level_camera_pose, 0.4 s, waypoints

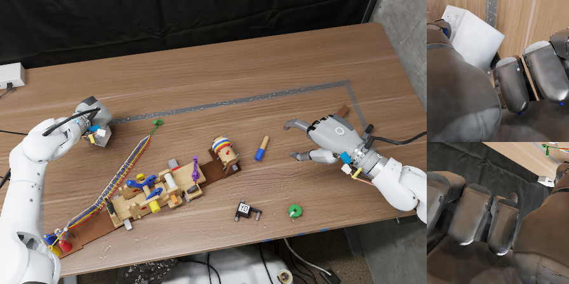R 203 907 481, -52 78 33, 24 51 -83, 57, tips -69 -129 234, -66 -198 235, -30 -145 134, -9 -147 131, 10 -153 122. L -359 1062 596, -47 87 16, 32 0 95, 51, tips -66 138 225, -66 202 227, -30 153 127, -9 155 123, 10 161 115. Camera 1131, 0 88 47, 100 0 0
R551727370448578533524551417057t500500500i500500500m500500500r500500500l500500500 L410765399453587516532500595051t500500500i500500500m500500500r500500500l500500500

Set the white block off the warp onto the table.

R551727370448578533524551417060t500499500i500501500 L410767399453587516532500595005
